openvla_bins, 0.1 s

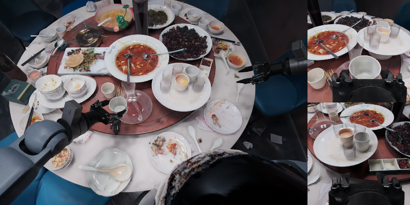R 397 -119 793, -67 11 74, 38 -80 46, 63. L -147 15 711, 49 -27 83, 80 53 -30, 73. Camera 886, 0 -49 -87

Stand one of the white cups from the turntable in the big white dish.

127 128 128 128 128 128 156 150 124 129 128 128 126 138
